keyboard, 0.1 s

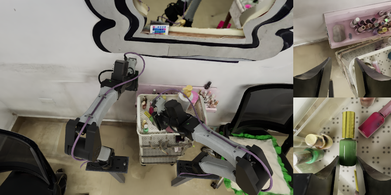R 64 806 360, -60 64 47, 68 12 72, 27. L -55 727 540, 32 64 70, 94 -14 -30, 39. Camera 1016, 2 85 53, 100 -2 0

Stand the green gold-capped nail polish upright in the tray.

R> d5 r8 w2 i3 e2 j1 x11 L> d7 r2 s8 k3 q2 l2 x1
